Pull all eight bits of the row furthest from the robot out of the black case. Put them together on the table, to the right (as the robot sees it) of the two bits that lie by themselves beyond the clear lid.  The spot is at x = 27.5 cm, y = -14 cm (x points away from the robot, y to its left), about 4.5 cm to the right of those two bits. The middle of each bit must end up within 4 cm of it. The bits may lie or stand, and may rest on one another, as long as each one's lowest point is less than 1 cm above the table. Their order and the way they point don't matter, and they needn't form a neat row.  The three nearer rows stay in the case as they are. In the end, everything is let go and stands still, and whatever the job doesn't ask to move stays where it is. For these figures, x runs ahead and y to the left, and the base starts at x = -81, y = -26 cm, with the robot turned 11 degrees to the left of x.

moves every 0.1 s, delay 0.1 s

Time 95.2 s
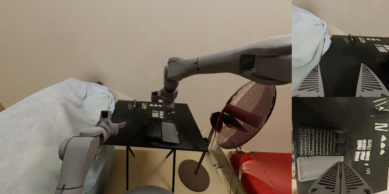C530 R531628403500597524509477597002e583527323 L452629392501553585600499499118e440604244 E500530

R511505512504499499499
R510505512504499500499
R510505512504500500499
R511505512504500500499
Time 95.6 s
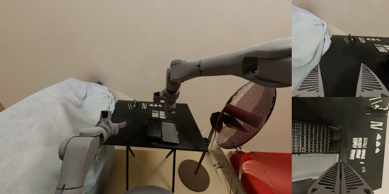C530 R535629408500596529508471595002e585528322 L452629392501553585600499499118e440604244 E500530

R510505512504499499499
R509505510504499499499
R508505510504499500499
R510506511504499500499
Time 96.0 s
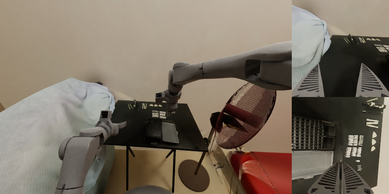C530 R538630412500594534507466594002e587530321 L452629392501553585600499499118e440604244 E500530

R511506512504499499499
R510506511504499499499
R510506512504500500499
R511506512504500500499
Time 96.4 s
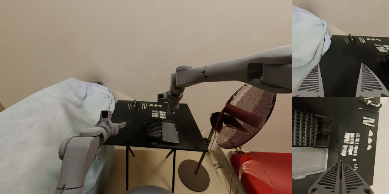C530 R541632417500592539506461592002e589532320 L452629392501553585600499499118e440604244 E500530

R511506512504499499499
R509505510503499499499
R509506510503500499499
R510507512504500500499
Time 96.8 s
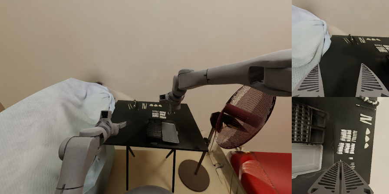C530 R544633421500590544505456590002e591534319 L452629392501553585600499499118e440604244 E500530

R510508511504499500499
R511508511504499499499
R511508511504499499499
R510508511504500499499
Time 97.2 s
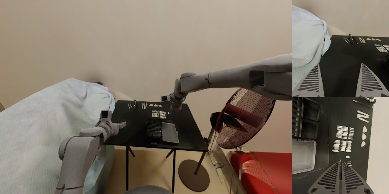C530 R547635426500587549504451587002e592536319 L452629392501553585600499499118e440604244 E500530

R510508510504500500499
R508507509503499500499
R507505505
R506505505502500499499
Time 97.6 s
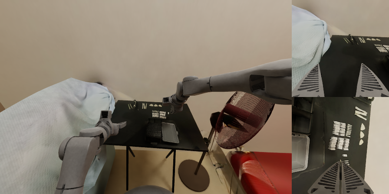C530 R550638430499585553503448585002e593539318 L452629392501553585600499499118e440604244 E500530

R506506506
R506507506502500499499
R505506506
R504506504502499500499
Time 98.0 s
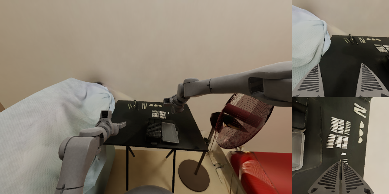C530 R551639432500584554503446584002e593540317 L452629392501553585600499499118e440604244 E500530

R504505504
R505506503502500499499
R505505504
R504505503
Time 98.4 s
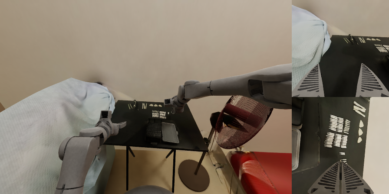C530 R552640434500583556503444583002e593542317 L452629392501553585600499499118e440604244 E500530

R503503502501499500499
R502504501
R504506502
R504506503501500499499
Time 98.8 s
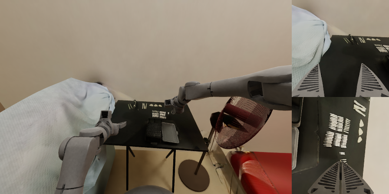C530 R553641435499582557502443582002e593543317 L452629392501553585600499499118e440604244 E500530

R503506502
R502506502
R502505502501500499499
R501504501
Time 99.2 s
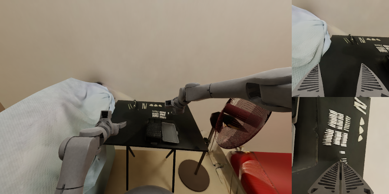C530 R554643436500581558502442581002e592544317 L452629392501553585600499499118e440604244 E500530

R502504501
R503504501501500500499
R502503501e502506497
R501502500
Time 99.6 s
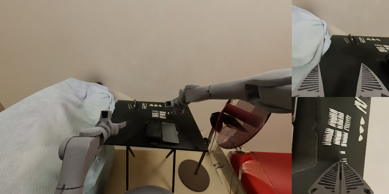C530 R554644437500581559502441581002e592545316 L452629392501553585600499499118e440604244 E500530

R500501499500500500514
R501501499500500500507
R501500500501500500505
hold
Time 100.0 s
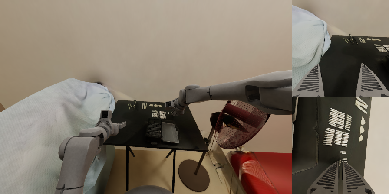C530 R554645436499581559502441581007e593546316 L452629392501553585600499499118e440604244 E500530

hold
R502499502
R502498502
R502499501
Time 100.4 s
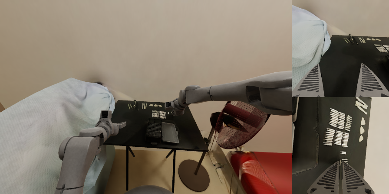C530 R554645436499581559502441581007e593546316 L452629392501553585600499499118e440604244 E500530

hold
hold
hold
hold
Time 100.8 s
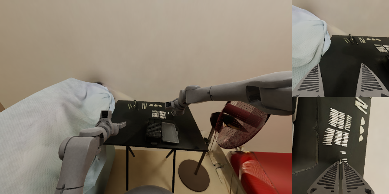C530 R554645437499581559502441581007e593546316 L452629392501553585600499499118e440604244 E500530

hold
hold
hold
hold
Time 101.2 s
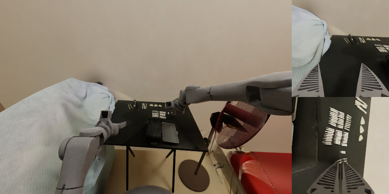C530 R554645437499581559502441581007e593546316 L452629392501553585600499499118e440604244 E500530

hold
hold
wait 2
R499492493498500500500
R498483486496500500500
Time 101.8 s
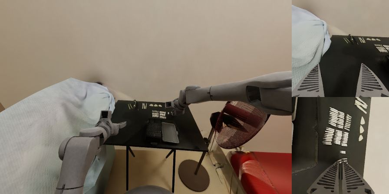C530 R554644436499581559502441581007e593546316 L452629392501553585600499499118e440604244 E500530

R497482486496501500500
R496488487496501500500
R494493487495501500500
R494493487495501500500
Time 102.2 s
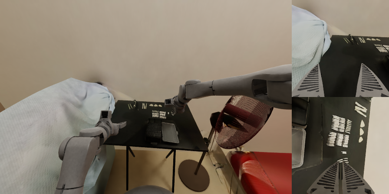C530 R553639431500584554503446584007e595541316 L452629392501553585600499499118e440604244 E500530

R493493487496501500500
R492493487496501500500
R492493487496500501500
R493494491
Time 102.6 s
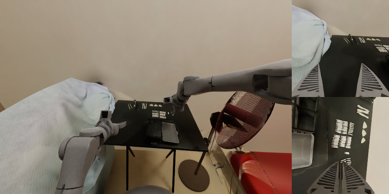C530 R550637426500587550504450587007e594538317 L452629392501553585600499499118e440604244 E500530

R494495491497501500500
R493496488495501500500
R489494488495501501500
R490493489496501501500
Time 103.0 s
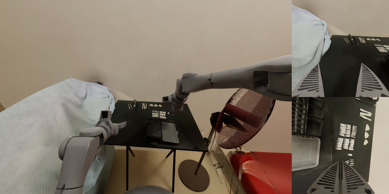C530 R548635422501589545504455589007e594536318 L452629392501553585600499499118e440604244 E500530

R490493488496501500500
R489494487496500500500
R488493488496500501500
R491495491497501501500
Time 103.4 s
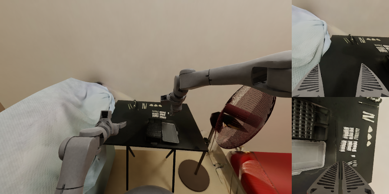C530 R545633418501591541505459591007e592534319 L452629392501553585600499499118e440604244 E500530

R491496491497501501500
R490497487496500501500
R489496486495500501500
R489495486495501500500
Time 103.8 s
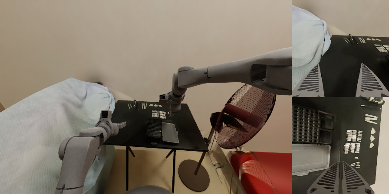C530 R542632414501593536506464593007e591532320 L452629392501553585600499499118e440604244 E500530

R489495487496501500500
R489495487496501501500e495500502
R489496486495501501500e495500502
R494500489496500500500
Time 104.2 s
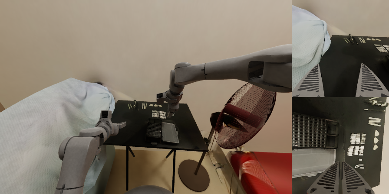C530 R538630408501595530508470595007e588531321 L452629392501553585600499499118e440604244 E500530

R493500490497500500500
R492499488496500500500
R490499486495501501500
R490498486495501501500
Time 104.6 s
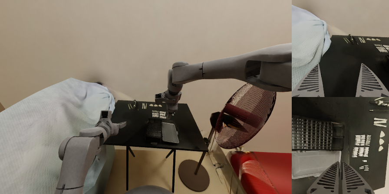C530 R536631404501597526508474596007e587531321 L452629392501553585600499499118e440604244 E500530

R490498486496501500500
R489498486496501500500
R489498485495501501500
R492498490496500501500
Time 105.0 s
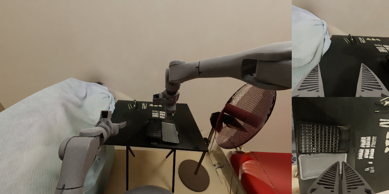C530 R533631398501598519510481598007e584530322 L452629392501553585600499499118e440604244 E500530

R492498490497500501500
R491499487496500500500
R490500485495501500500
R490500486495501501500
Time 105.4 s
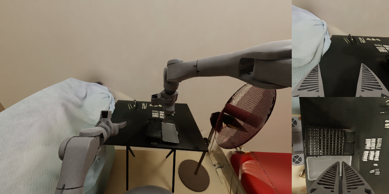C530 R531631395501599515511485598007e583529323 L452629392501553585600499499118e440604244 E500530

R491500486496501501500
R491500486496501501500
R491500486496500500500
R492500488496500500500
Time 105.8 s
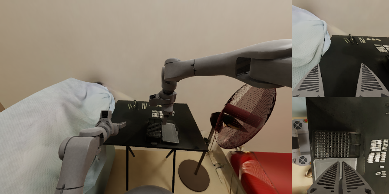C530 R528631390500600509512491599007e580529323 L452629392501553585600499499118e440604244 E500530

R494500492
R496500493498501500500
R496501491497501500500
R495501491497500501500
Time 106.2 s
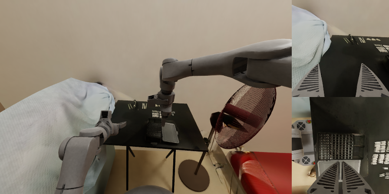C530 R526631388501600507512493599007e579529324 L452629392501553585600499499118e440604244 E500530

R494502492497500501500
R494502491
R494502491497500500500
R495502492
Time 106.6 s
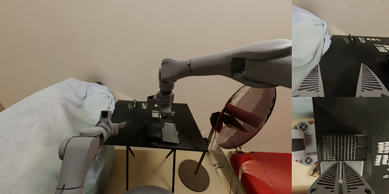C530 R525632385500600504513496599007e578529324 L452629392501553585600499499118e440604244 E500530

R496502493
R497503492498500501500
R496503492497500501500
R496502493e496494501
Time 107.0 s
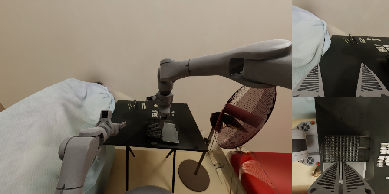C530 R524632383500600502513498599007e577529324 L452629392501553585600499499118e440604244 E500530

R495502493e495494501
R496500497499500500500
R496501496
R497503494
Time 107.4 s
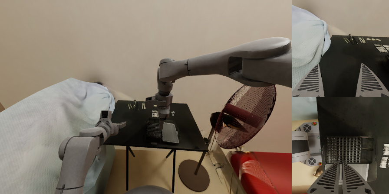C530 R523633382500600501514499599007e576528324 L452629392501553585600499499118e440604244 E500530

R497504493498500500500
R498503494
R499502496
R500502496
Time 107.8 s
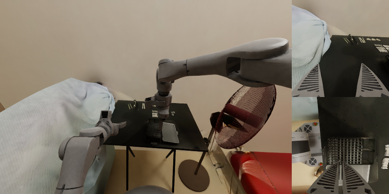C530 R522633381500600500514500599007e575528324 L452629392501553585600499499118e440604244 E500530

R500502496
R500502496
R500502496
R500502496
R499501497
R499501498
hold
